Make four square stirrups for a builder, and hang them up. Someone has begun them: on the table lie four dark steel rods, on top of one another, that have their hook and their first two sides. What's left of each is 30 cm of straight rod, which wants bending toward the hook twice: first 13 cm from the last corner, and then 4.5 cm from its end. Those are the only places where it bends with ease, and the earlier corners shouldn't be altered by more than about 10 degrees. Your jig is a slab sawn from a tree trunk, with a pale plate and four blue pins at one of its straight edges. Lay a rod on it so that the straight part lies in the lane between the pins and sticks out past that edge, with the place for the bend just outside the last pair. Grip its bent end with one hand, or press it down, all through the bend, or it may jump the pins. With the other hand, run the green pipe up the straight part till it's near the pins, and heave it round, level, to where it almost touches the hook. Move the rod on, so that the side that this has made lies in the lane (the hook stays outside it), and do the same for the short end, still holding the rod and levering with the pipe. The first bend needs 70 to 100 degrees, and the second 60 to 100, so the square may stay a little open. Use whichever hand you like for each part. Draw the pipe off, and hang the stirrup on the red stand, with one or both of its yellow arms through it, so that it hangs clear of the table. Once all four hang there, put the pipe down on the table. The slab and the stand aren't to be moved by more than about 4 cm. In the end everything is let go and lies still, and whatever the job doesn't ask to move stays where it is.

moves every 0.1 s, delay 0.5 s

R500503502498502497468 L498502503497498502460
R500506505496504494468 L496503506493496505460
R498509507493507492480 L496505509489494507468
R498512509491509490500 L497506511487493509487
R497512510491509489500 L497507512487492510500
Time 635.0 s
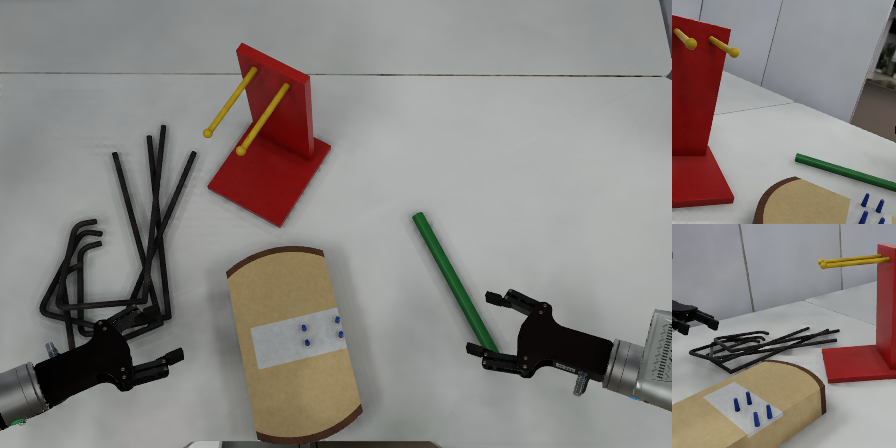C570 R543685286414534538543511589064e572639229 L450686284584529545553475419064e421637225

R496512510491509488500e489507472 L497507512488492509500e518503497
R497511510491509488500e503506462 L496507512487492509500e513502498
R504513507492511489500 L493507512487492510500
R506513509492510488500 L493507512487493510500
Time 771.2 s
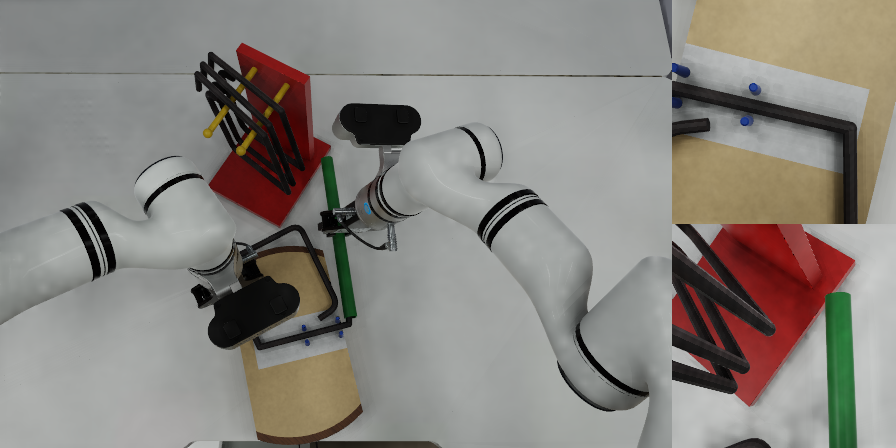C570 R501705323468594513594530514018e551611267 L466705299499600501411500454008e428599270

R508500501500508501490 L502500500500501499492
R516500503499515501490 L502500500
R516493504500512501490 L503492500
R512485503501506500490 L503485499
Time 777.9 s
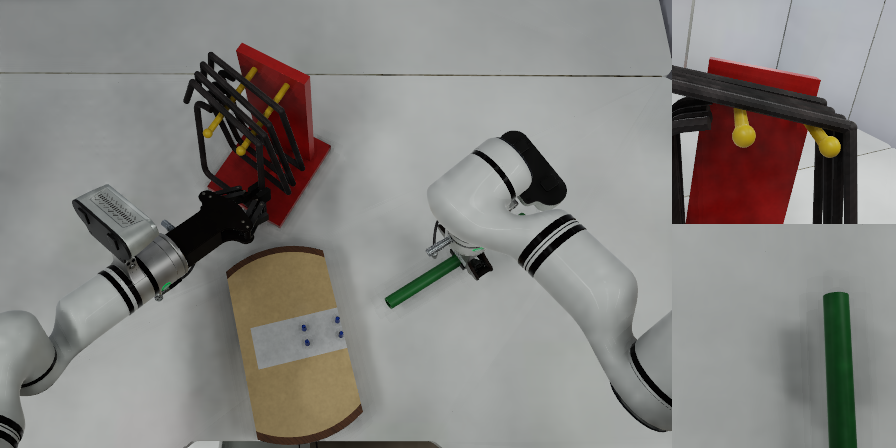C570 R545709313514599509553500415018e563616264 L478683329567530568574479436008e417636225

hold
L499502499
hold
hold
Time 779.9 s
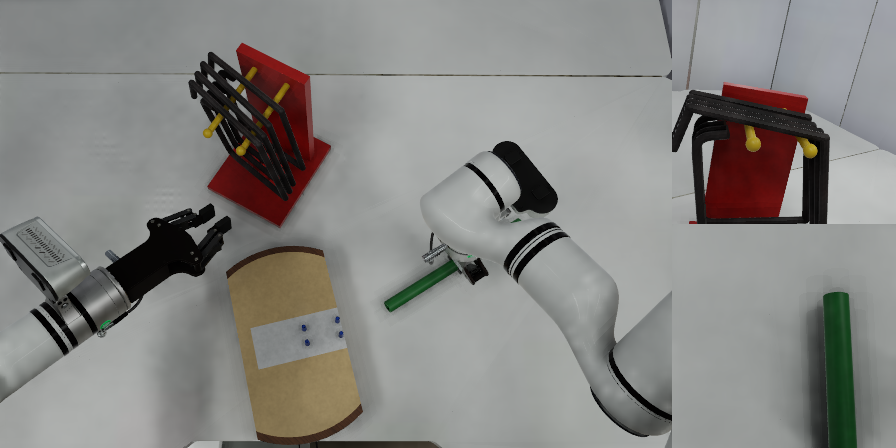C570 R545715313515598509552500415018e559617263 L465674316568529567573479436022e406632210

R500503499 L497496497
R499502499 L498497499
R499502499 L499498500
R500502499
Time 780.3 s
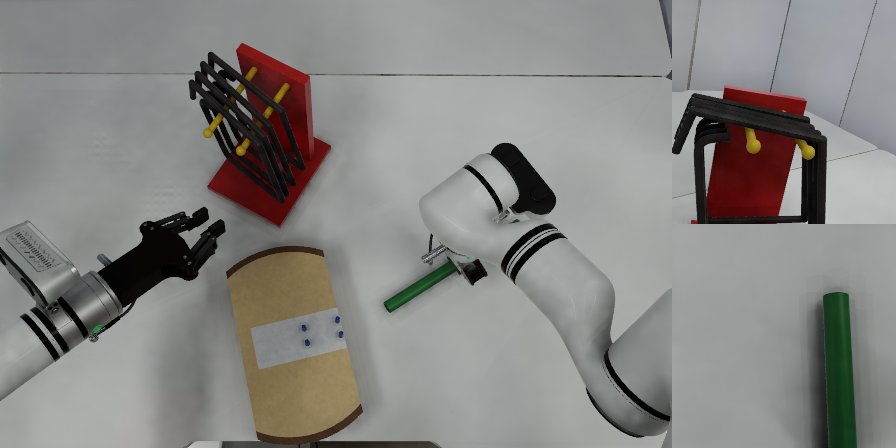C570 R545716314515598509553500415018e559617263 L464673315568530567573479436022e405631209

R500502499
R500502499
R500502499
R499502499
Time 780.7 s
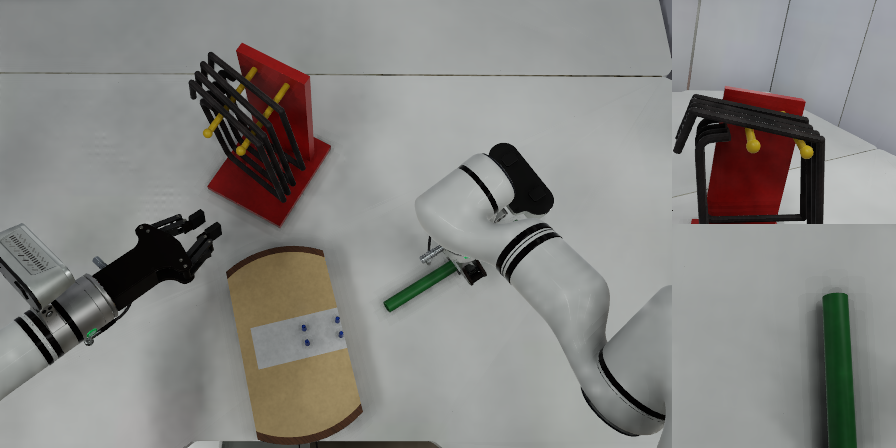C570 R545716314516598509552499415018e558617263 L463672314568530567573479435022e404630208

R500502499
R500502499
R500502499
R500502499
R500502499
R499502499
R500502499500500501515
R500502499500500501515
R500502499500500500512
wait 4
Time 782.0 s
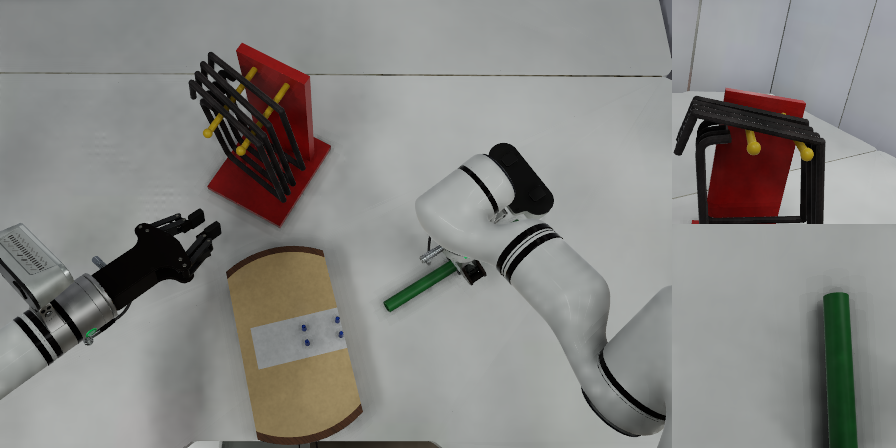C570 R545717314516598509552500415024e558617263 L463672314568529567573478436022e404630208

R500494500
R500487500
R502477500
R503469499
R503466500
R504466500
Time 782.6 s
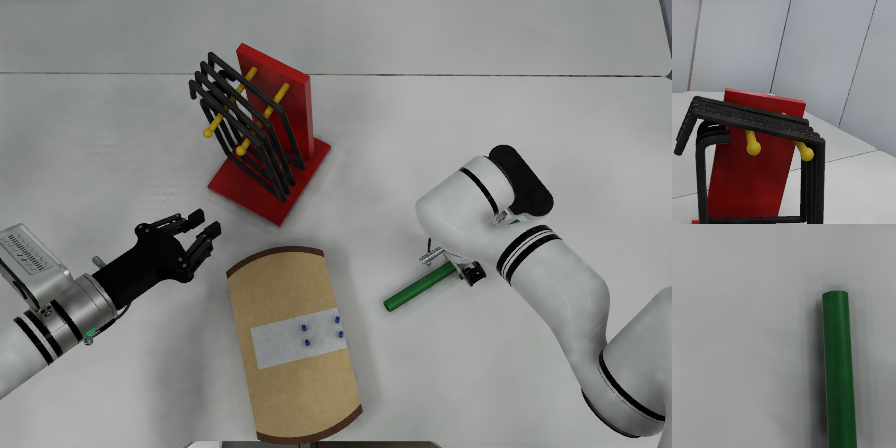C570 R545716313516598509552500415031e559617263 L463672314568529567573478436022e404630208

R503480500
R502494502
R500500500
hold
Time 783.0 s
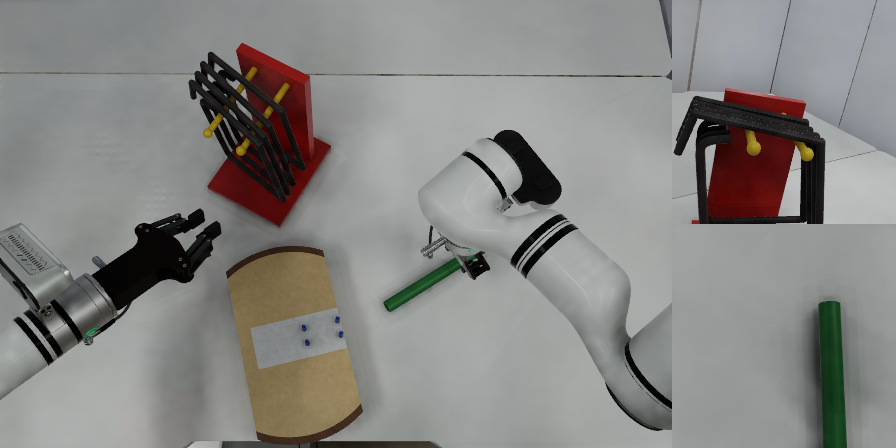C570 R544706313516598510553500415031e562615264 L463672314568529567573478436022e404630208

hold
hold
hold
hold
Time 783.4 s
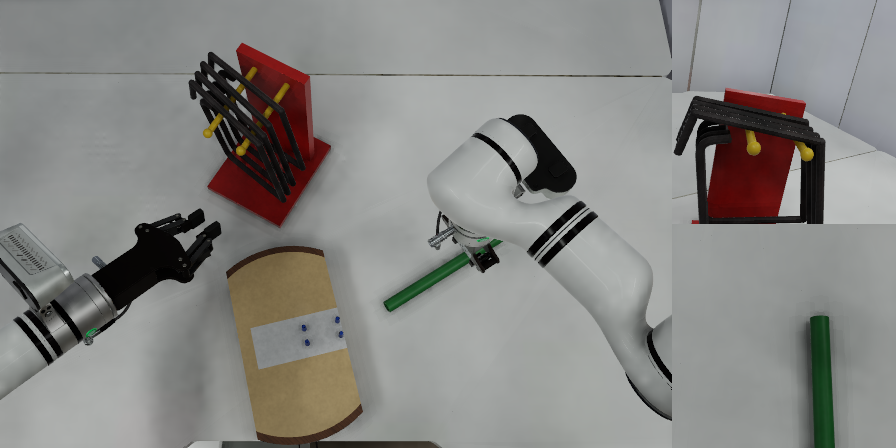C570 R545700313516598509552499415031e565613265 L463672314568529567573478436022e404630208

hold
hold
hold
hold
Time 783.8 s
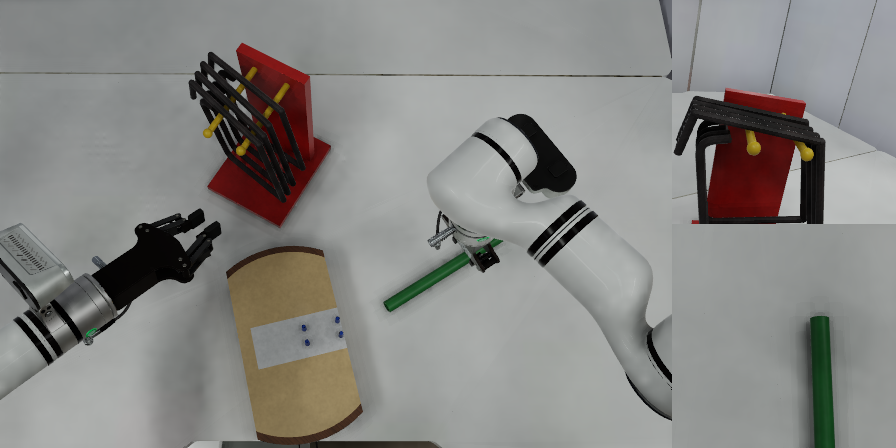C570 R545699314516598509552499415031e565613265 L463672314568529567573478436022e404630208

hold
hold
hold
hold
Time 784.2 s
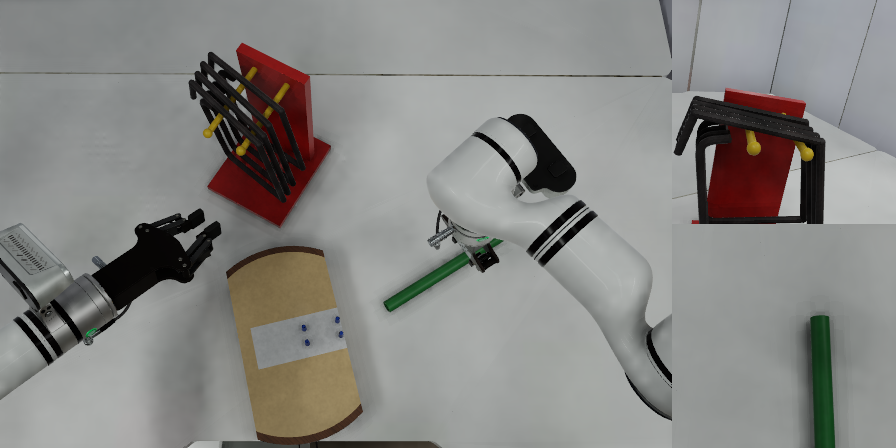C570 R545699313516598509552499415031e565613265 L463672314568529567573478436022e404630208

done
